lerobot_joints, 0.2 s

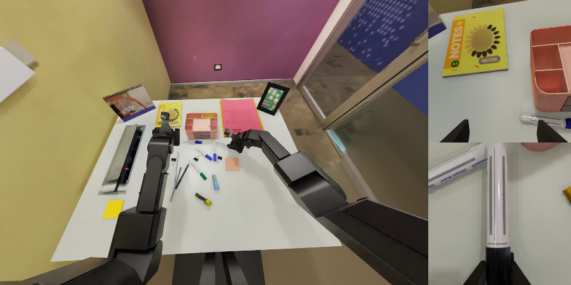R joints -24 12 29 -58 -9 45 42, 553 -68 32, 19 46 -87, 90 -43 -3, 17. L joints -2 -4 -3 106 -7 4 -49, 544 232 203, 82 14 -56, 4 -98 -18, 50. Torso joints 20. Base. Camera 219 26 660, 50 1 -87, 0 -100 0
{"right_j1.pos": -24.2, "right_j2.pos": 11.5, "right_j3.pos": 29.1, "right_j4.pos": -57.9, "right_j5.pos": -9.2, "right_j6.pos": 45.1, "right_j7.pos": 41.6, "right_grip.pos": 17, "left_j1.pos": -2.5, "left_j2.pos": -4.4, "left_j3.pos": -2.9, "left_j4.pos": 106.0, "left_j5.pos": -7.1, "left_j6.pos": 3.9, "left_j7.pos": -48.6, "left_grip.pos": 50, "t1.pos": 20.0, "forward.pos": 0.0, "left.pos": 0.0, "turn_left.pos": 0.0}

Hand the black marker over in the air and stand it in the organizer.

{"right_j1.pos": -18.7, "right_j2.pos": 14.0, "right_j3.pos": 24.8, "right_j4.pos": -69.1, "right_j5.pos": -14.5, "right_j6.pos": 45.1, "right_j7.pos": 40.0, "right_grip.pos": 2, "left_j1.pos": -5.9, "left_j2.pos": -1.6, "left_j3.pos": -6.6, "left_j4.pos": 114.6, "left_j5.pos": -11.0, "left_j6.pos": 4.1, "left_j7.pos": -53.2, "left_grip.pos": 50, "t1.pos": 20.0, "forward.pos": 0.0, "left.pos": 0.0, "turn_left.pos": 0.0}
